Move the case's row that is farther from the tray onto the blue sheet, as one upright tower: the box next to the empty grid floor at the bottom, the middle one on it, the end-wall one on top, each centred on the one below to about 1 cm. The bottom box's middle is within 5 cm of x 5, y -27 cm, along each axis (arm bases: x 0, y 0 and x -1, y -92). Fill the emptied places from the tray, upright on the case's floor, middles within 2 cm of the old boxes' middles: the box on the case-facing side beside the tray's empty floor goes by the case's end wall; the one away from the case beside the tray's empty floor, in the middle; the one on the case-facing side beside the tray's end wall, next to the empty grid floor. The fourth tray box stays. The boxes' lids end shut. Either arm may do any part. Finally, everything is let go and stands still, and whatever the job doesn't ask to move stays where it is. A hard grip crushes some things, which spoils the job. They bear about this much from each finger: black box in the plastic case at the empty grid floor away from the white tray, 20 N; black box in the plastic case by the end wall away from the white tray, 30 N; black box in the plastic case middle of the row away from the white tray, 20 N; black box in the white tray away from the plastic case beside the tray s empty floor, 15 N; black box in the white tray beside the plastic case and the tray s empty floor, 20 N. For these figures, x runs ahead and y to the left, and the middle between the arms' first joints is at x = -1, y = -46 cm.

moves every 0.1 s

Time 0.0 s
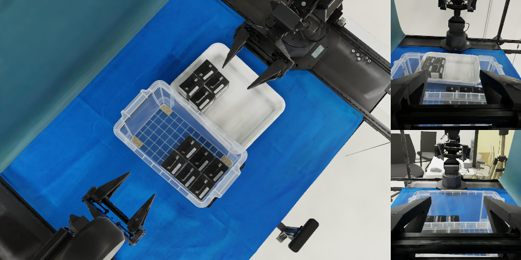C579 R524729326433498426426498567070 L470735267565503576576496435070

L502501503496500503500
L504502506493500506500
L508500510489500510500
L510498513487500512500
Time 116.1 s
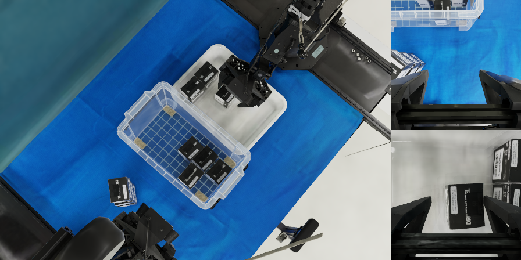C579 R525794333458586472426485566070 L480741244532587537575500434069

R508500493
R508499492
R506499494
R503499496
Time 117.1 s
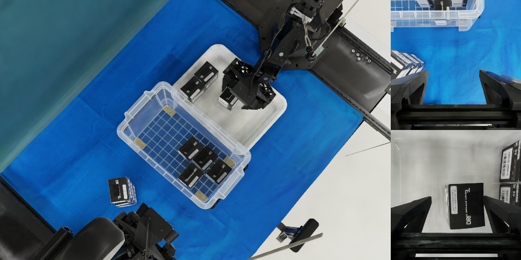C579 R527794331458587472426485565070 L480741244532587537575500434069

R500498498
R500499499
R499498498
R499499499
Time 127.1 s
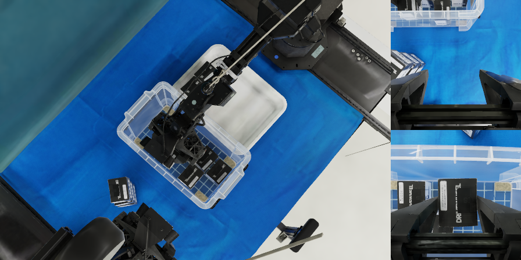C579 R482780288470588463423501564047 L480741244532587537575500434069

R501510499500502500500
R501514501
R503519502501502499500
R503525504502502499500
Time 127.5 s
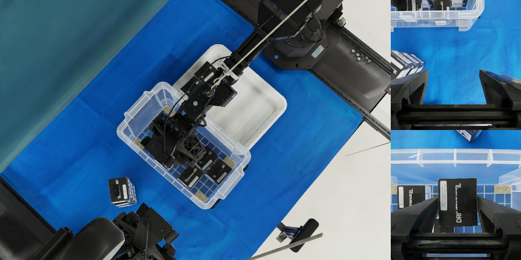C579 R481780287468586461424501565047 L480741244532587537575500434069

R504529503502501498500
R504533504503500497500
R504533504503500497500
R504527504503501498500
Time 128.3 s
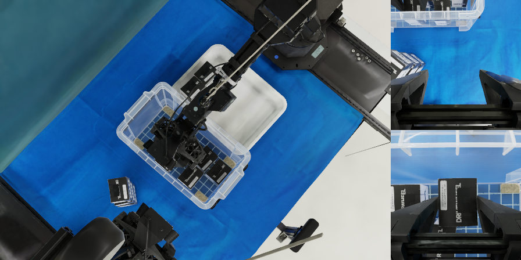C579 R481789287467586461425501566047 L480741244532587537575500434069

R503522504502500497500
R504523505503500497500
R502524505503501498500
R503523505503501498500
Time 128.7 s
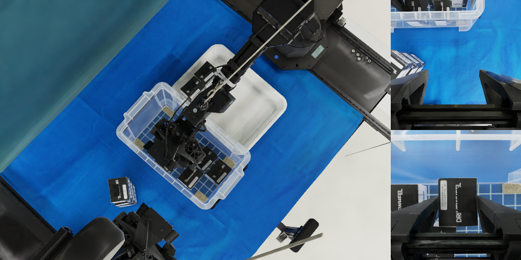C579 R481791286467586461425500566047 L480741244532587537575500434069

R503520504502501497500
R505518505503500497500
R504516505503500497500
R504515505503500498500
R504516505503500497500
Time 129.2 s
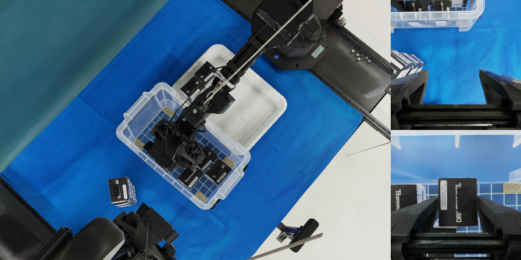C579 R481792286467586462425501566047 L480741244532587537575500434069

R504516505503500497500
R503512504
R502507503
R501504502
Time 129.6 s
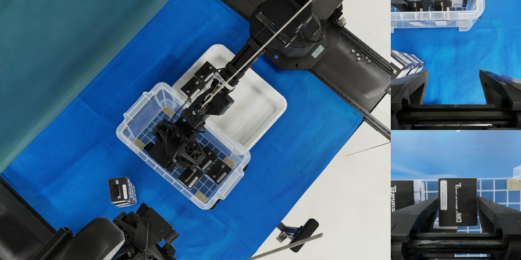C579 R482795287469587463425501566047 L480741244532587537575500434069

R501502502
R501502501
R500502501
hold
R500502501
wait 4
R500501501500501500516
R500500500500500500516
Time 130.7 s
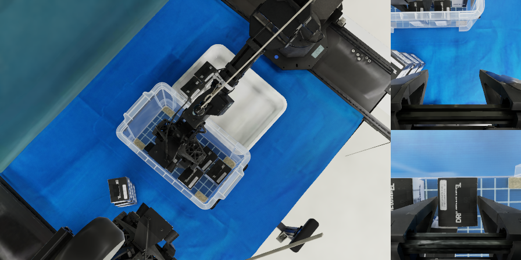C579 R482797288469588464425501566056 L480741244532587537575500434069

R499498500499500501510
R499497499
R499496499
R499497500
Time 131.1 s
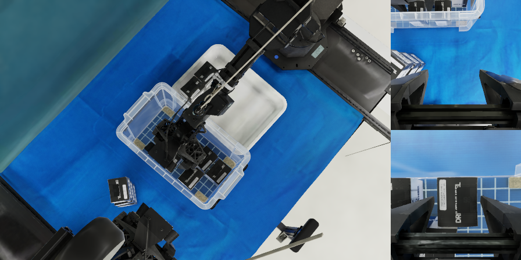C579 R482797288469588464425501566062 L480741244532587537575500434069

R499496499
R498493499497500498509
R499492499495500495509
R497488499491500490505
R495483499487500487500
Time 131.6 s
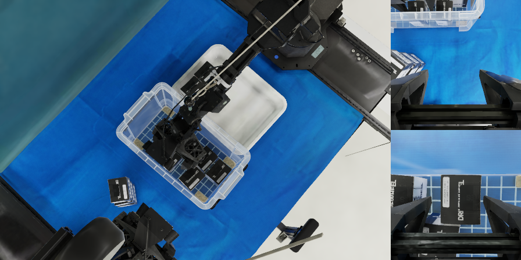C579 R484796287478588458424511564069 L480741244532587537575500434069

R492479499485501486500
R493479498484501485500
R494482496487501488500
R495486496489500490500
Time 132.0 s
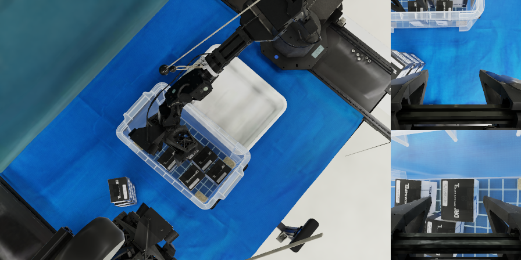C579 R482790288491583445428533561069 L480741244532587537575500434069

R497493496494500494500
R497496497497500497500
R506498491
R513500485
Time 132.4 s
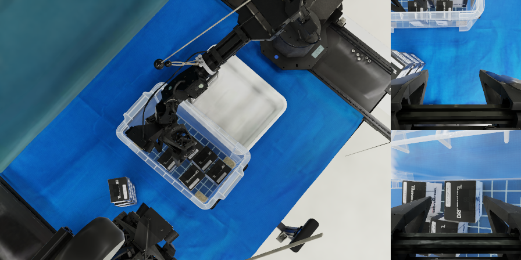C579 R482789287494581442429538560069 L480741244532587537575500434069

R520500479
R526500476
R527499476
R527497477
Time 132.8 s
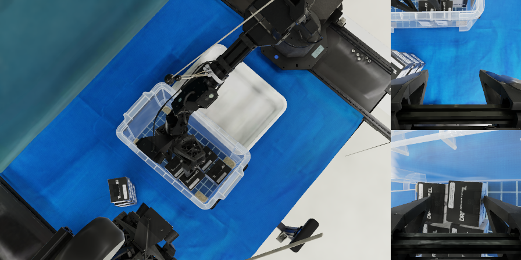C579 R488791281495581442430538560069 L480741244532587537575500434069

R525495478
R524495478
R518494484
R511494491
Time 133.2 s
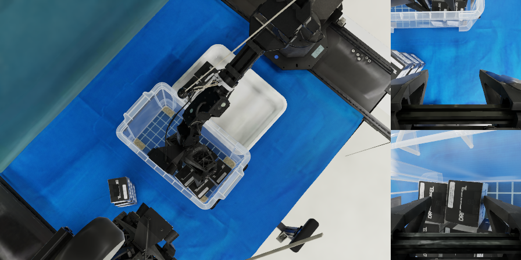C579 R496791274495581442430538560070 L480741244532587537575500434069

R495489505
R484487516
R485466519
R489447520
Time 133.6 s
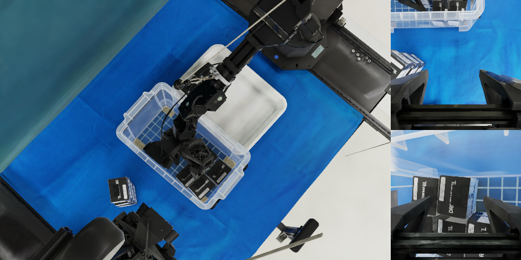C579 R494789278496582443430539560070 L480741244532587537575500434069

R498431518500500505500
R502426518503499508500
R504428524505499510500
R506431529507499511500
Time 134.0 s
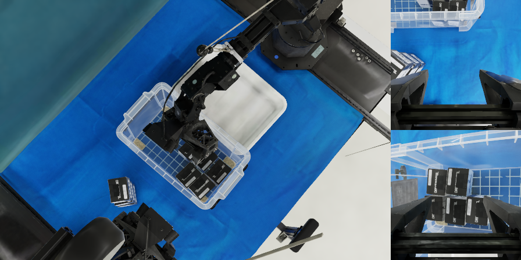C579 R494767286491584446428532562070 L480741244532587537575500434069

R507450533506500510500
R507468536505501509500
R509482538505501508500
R506491529504502505500
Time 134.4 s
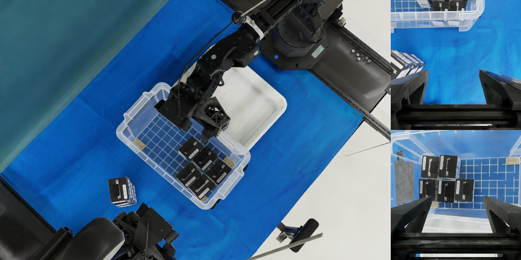C579 R498754298482586452425519563070 L480741244532587537575500434069

R506500529504502503500
R507506534504502503500
R507509540504503503500
R505507531503502503500
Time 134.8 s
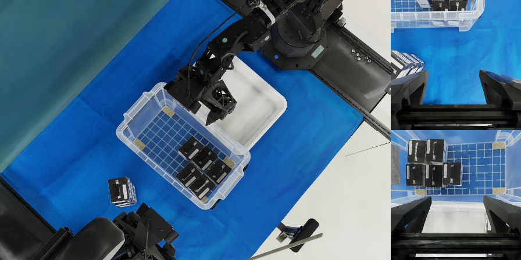C579 R500754309477587456426513566070 L480741244532587537575500434069

R504510530503502503500
R505514533504502503500
R506516538505503504500
R503512529504503503500
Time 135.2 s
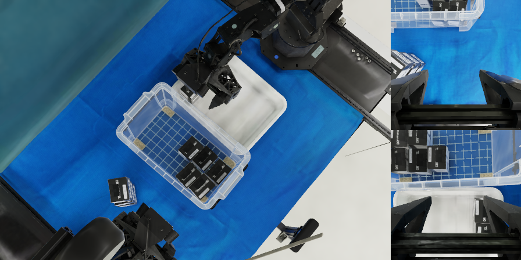C579 R503757322470587461427506568070 L480741244532587537575500434069

R501519526503502502500
R500527527503501502500
R499532530503502501500
R499524522502502500500
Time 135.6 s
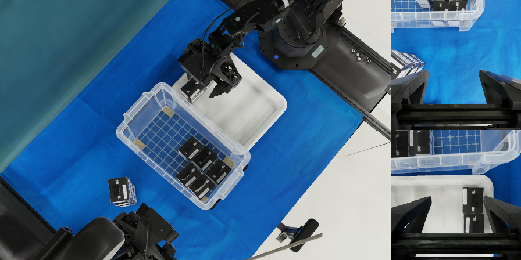C579 R503765332467587464428501569070 L480741244532587537575500434069

R496527516
R493533513
R493538512
R493535512501502498500
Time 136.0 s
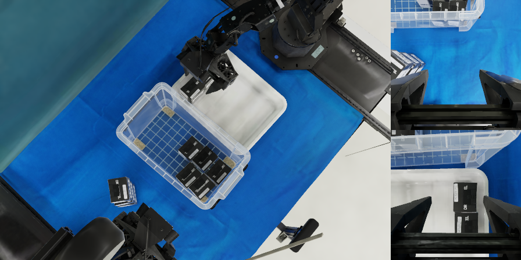C579 R501774336465587464428500569070 L480741244532587537575500434069

R495530507
R495526504
R496523503
R497520503
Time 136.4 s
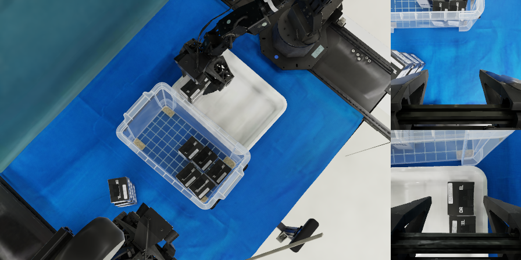C579 R499780337465587464428500570070 L480741244532587537575500434069

R497517503
R498517503
R498516502
R498516502
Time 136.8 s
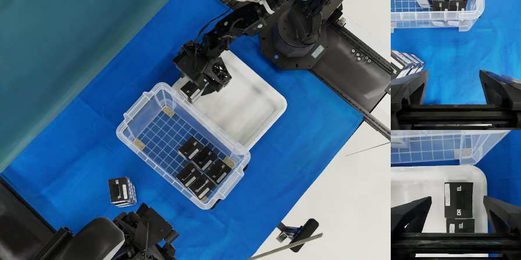C579 R498783338465587464428500570070 L480741244532587537575500434069

R499515502
R499512502
R500510502
R501508502
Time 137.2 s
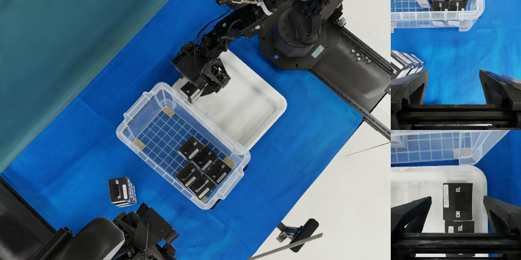C579 R498785338465587464429500570070 L480741244532587537575500434069

R501508502
R501508502
R500507502
R501506502
R501504501
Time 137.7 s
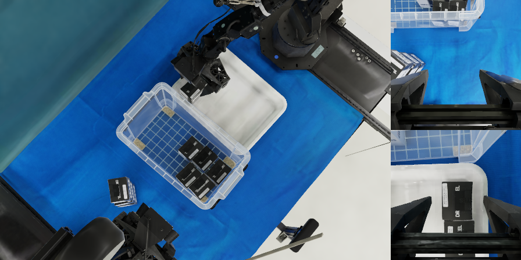C579 R498787338466587465429501570070 L480741244532587537575500434069

R501502500
hold
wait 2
R501501500500500500495
R502504500500500500495
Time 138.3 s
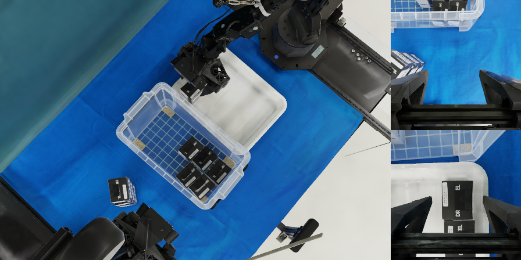C579 R498787338467588465429501570068 L480741244532587537575500434069

R503506500500500500494
R502508500
R501509500
R500508499
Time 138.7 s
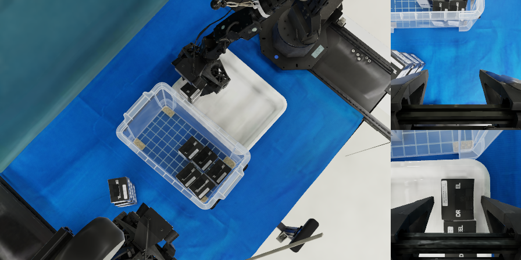C579 R498790339466588465429501571063 L480741244532587537575500434069

R500508499
R501509500
R501508499
R501508500
